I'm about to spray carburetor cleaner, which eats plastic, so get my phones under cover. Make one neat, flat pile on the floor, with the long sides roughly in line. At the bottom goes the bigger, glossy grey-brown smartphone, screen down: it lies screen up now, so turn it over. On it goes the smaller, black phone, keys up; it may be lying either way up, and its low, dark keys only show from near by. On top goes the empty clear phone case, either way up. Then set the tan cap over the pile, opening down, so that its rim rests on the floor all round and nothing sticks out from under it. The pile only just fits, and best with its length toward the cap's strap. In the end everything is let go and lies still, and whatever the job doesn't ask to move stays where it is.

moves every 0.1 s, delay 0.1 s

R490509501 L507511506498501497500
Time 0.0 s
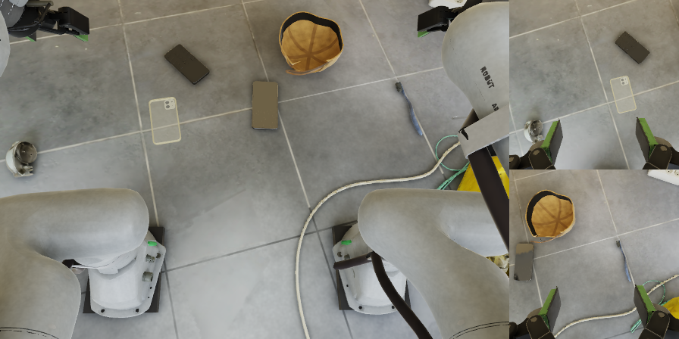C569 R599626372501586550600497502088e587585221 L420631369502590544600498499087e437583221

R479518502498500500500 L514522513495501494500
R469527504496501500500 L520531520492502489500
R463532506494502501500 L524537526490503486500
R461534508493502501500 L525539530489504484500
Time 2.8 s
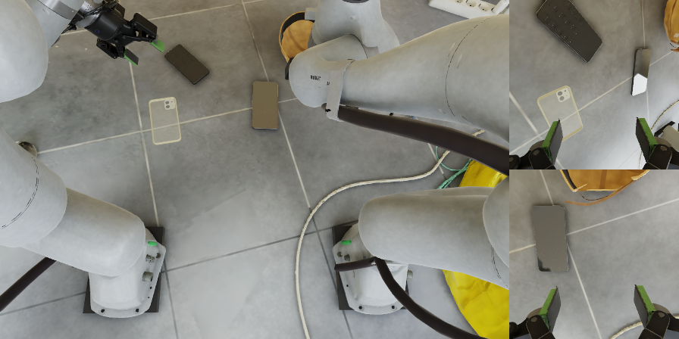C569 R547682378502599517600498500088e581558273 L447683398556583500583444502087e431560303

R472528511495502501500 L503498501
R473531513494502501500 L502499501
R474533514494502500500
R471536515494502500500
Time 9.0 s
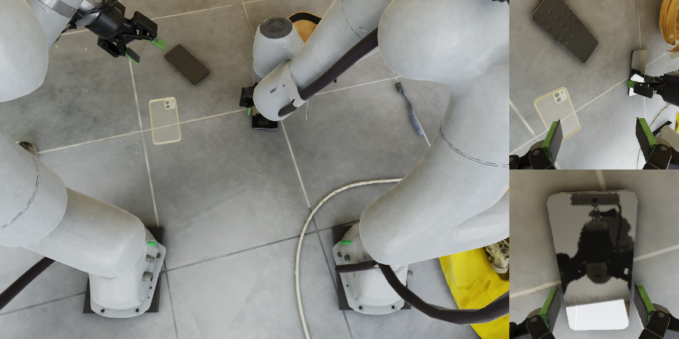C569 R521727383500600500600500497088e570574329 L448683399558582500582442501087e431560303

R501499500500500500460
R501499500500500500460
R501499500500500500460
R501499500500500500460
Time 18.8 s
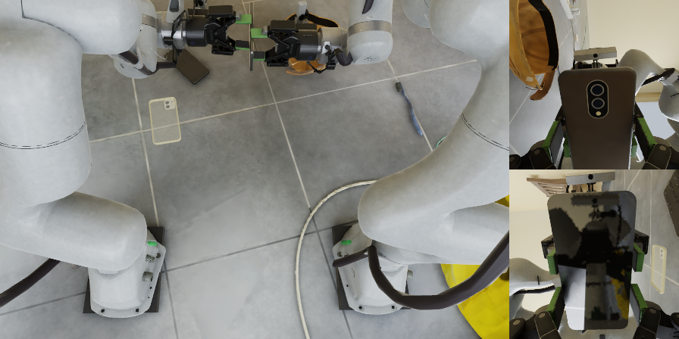C569 R507676404400500499500600500077e592578337 L512676413600500501500400501082e444581338

L500500500500500500460
L499499500500500500460
L499499500500500500460
hold
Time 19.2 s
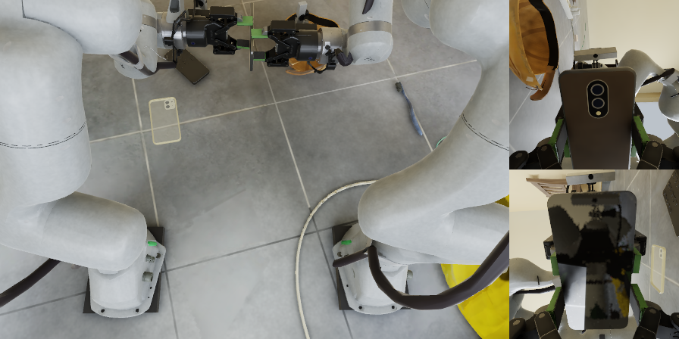C569 R507676404400500499500600500077e592578337 L512676413600500501500400501077e444582339

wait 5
R499500499500500500514
R499500499500500500510
R499500499500500500510
R499500499500500500508
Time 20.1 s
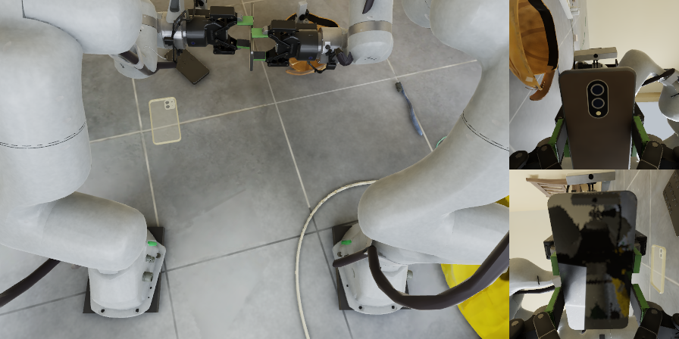C569 R507675403400500499500600500083e592578336 L512676413600500501500400501077e444582339

hold
R501503501
R501503501
R501503502
R501503502
R501502503
R501502503
R505502503
R509502502
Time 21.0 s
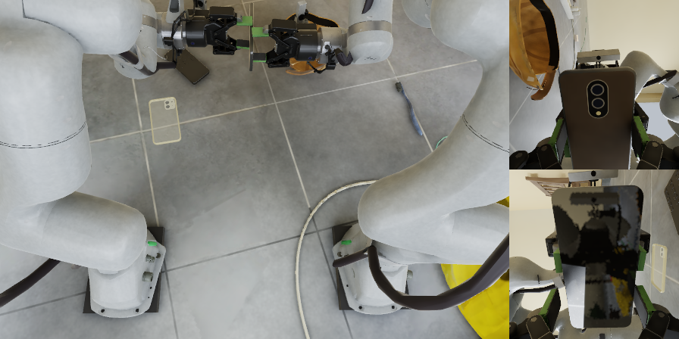C569 R507675403400501499501600500087e591577336 L512676414600500501500400501078e444582339

R516502502 L488501497500500501490
R521501500 L475503495500499503490
R531501499 L472507492497498510490
R538500498 L473510487495497517490
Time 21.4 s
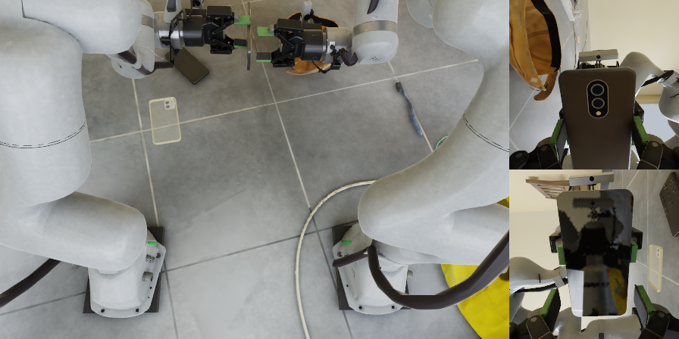C569 R511676404400501500501600500087e593577336 L509677415600502503502400501078e443581338

R544501497500499495500 L482509483494496521490
R547502496500499490500 L491504480494496522490
R542500496500499488500 L497500479495497519490
R541498494500499483500 L499502477494497520490
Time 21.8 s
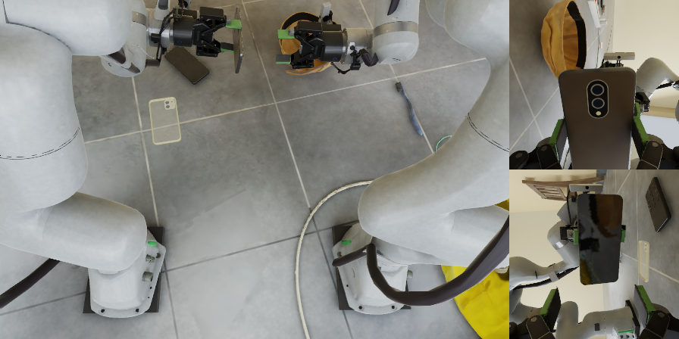C569 R525678404400505500505600500087e596576334 L503682415598520508520402507078e443576333

R541499493500499478500 L498506477493497522490
R529498493500500481500 L497506479495498517490
R531498493500500480500 L497506479495497518490
R535501491500500478500 L496509479494497521490
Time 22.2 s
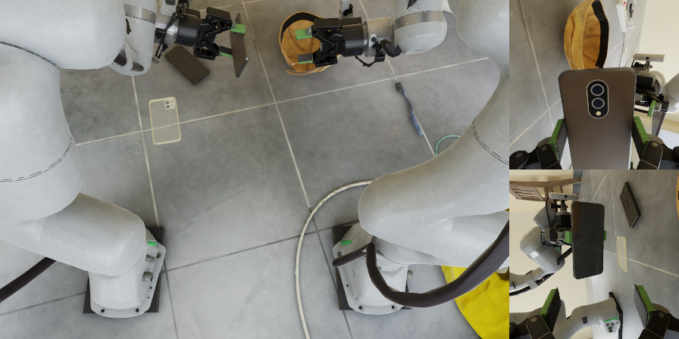C569 R537678404403523499523597500087e596571327 L503684412592538510537408513078e444570324

R528503492500499482500 L496508482495498517490
R532502493500500481500 L499507481495497518490
R535504493500500478500 L499509480495497520490
R539506494500500474500 L499513479494496524490
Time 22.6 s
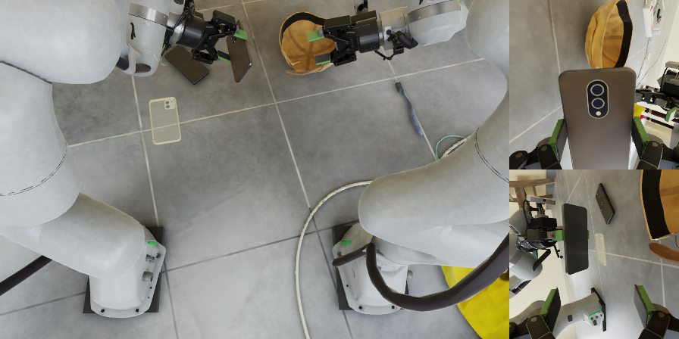C569 R547679402409541499541591500087e595566320 L503687409583555512552417520078e445567318

R540503494501500473500 L502513478493495525490
R537501494501499472500 L504513478494495525490
R534501493501499472500 L504514479494495525490
R534501493501500473500 L503515480494495526490
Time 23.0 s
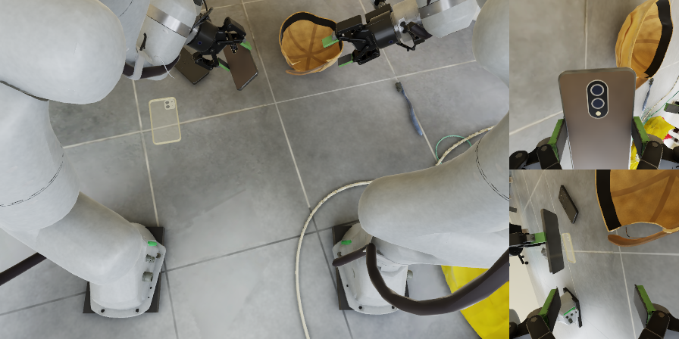C569 R560682402423564499564577500087e592563312 L503693406566575511569435530078e448565314

R535502493501500474500 L502516481494495526490
R524501494501500482500 L503516483495495525490
R513500496501500490500 L503518485495495525490
R505500498500499495500 L502520487495495525490
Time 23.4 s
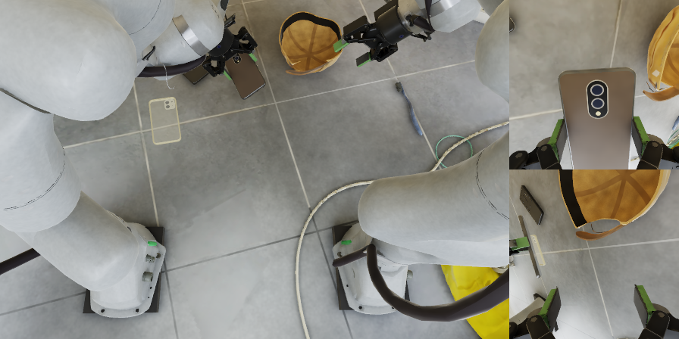C569 R570682400440580500580560500087e590560305 L505698401543590507582458539078e452565311

R502501499 L501524490495495525490
L501528493496495526490
L503531496495495526490
L505533498496497520490
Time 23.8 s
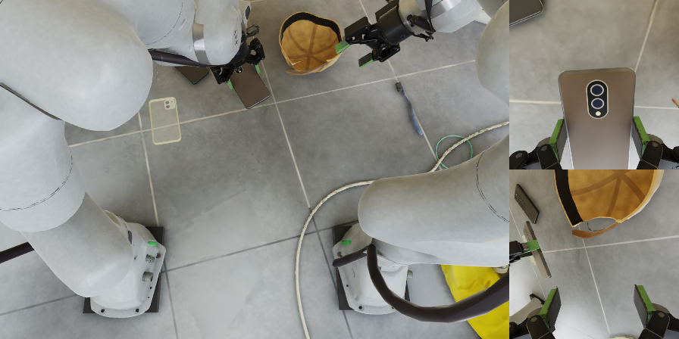C569 R571683400442581499581558500087e590560304 L505703396519598503586482547078e457566311

L505532502497499514490
L502529504499500510490
R500498501 L498524504499501508490
R501498501 L498518504500501506490
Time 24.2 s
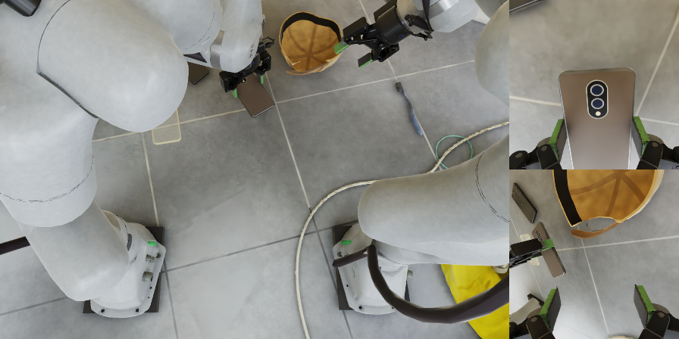C569 R570683400443582499582557501087e590560304 L507712394506600500586495551078e464570314

R501498501 L499514503500501505490
R500498501 L500512503500502505490
L501512502500502505490
L501512502501502505490
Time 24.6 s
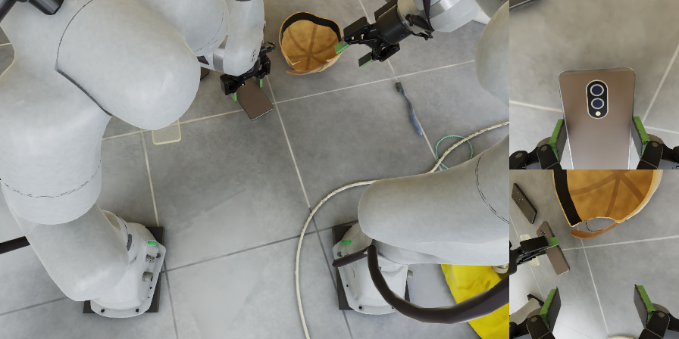C569 R571683400443582499582557501087e590560304 L507716394504600499586497551078e467573316

L501512502501502505490
L500509502501502504490
L500507503501502503490
L500505504501502503490
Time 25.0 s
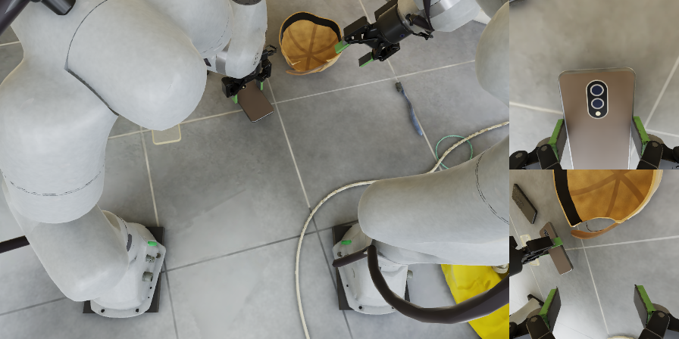C569 R571682400443582499582557501087e589560304 L507718393502600498586499551078e469574317

L500504504501502503490
L500503504501502503490
L499504504501502503490
L499503503501501503490
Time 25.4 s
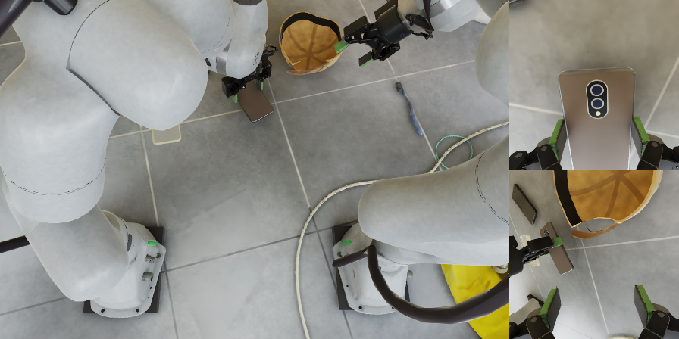C569 R571682400443582499582557501087e589560304 L507718394502600498586500551078e469574317

L500503502
hold
hold
hold
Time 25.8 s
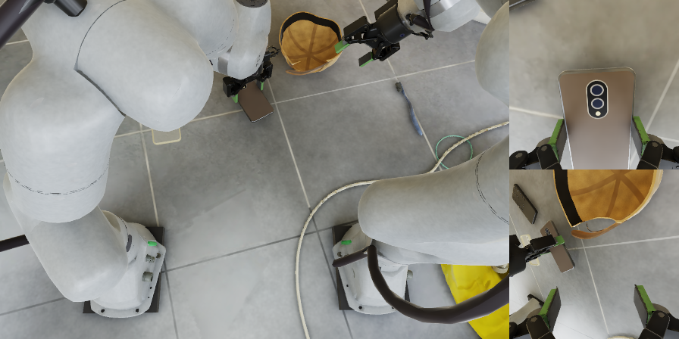C569 R571682400443582499582557501087e589560304 L508719395499600499587501550078e470575317

L498499500
L499498499
L499499499
L500499498
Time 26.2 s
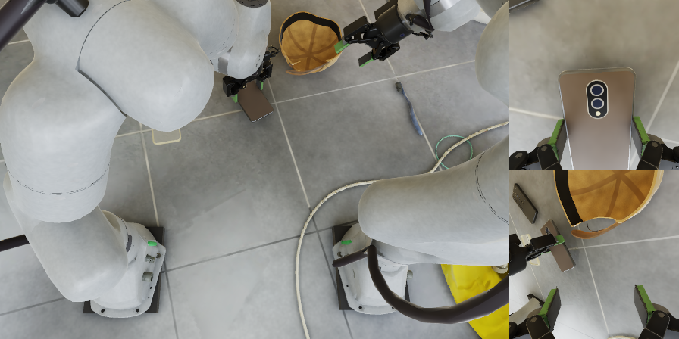C569 R571682400443582499582557501087e589560304 L507719395499600499586501550078e471575317

L500499498
L500499498
L500499498
L500505498
L500510499
L500511499501500500490
L500514499
L501515500
L502515501
L503514502
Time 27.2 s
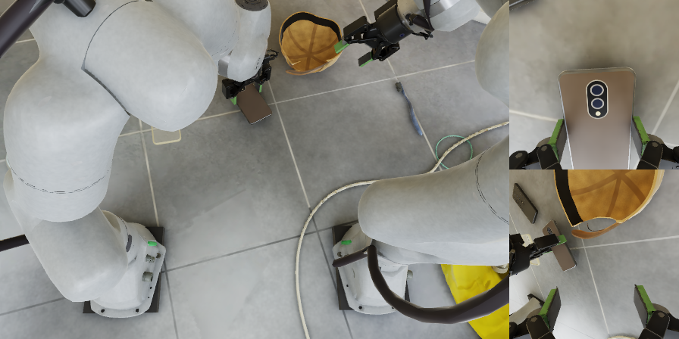C569 R570682400443582499582557501087e589560304 L506722394498600499587503550078e472576318

L503513502
L503512502
L504511503
L504510503
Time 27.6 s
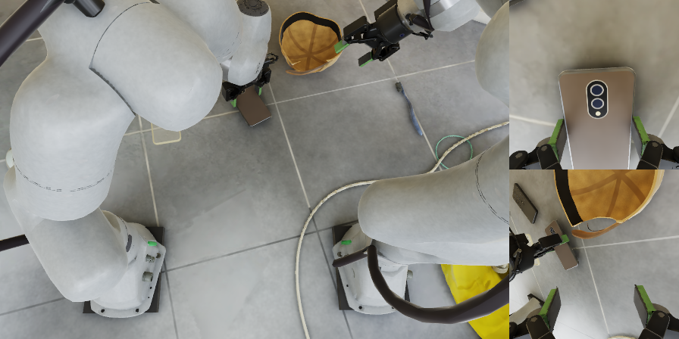C569 R570682400443582499582557501087e589560304 L506724394497600499587503550078e473577319

L504509503502499498490
L504508504502499498490
L504507504502499498490
L504506503
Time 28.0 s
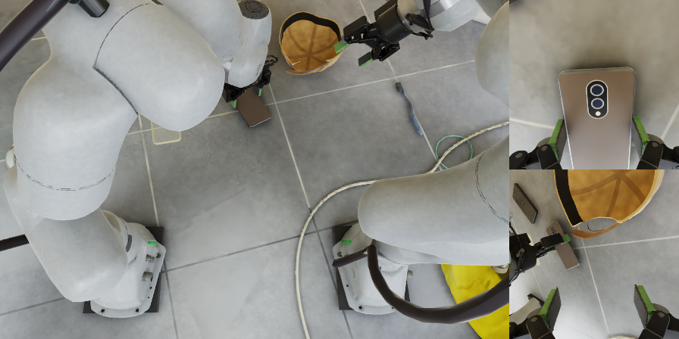C569 R570682400443582499582557501087e589560304 L506726394497600500587503549078e473578319

L504506503
L504505503
L503505502
L502504501
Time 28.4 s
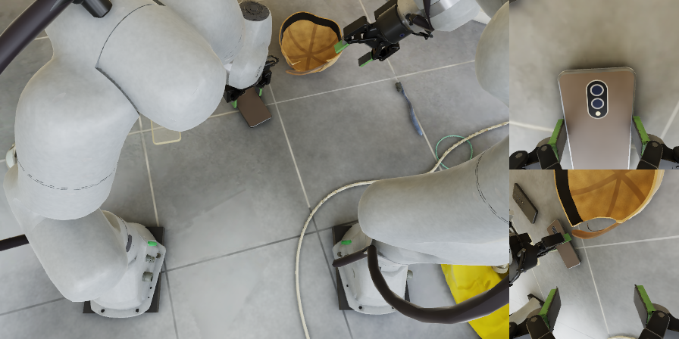C569 R570682400443582499582557501087e589560304 L507726394497600501587502549078e474578319

L501502501
hold
hold
hold
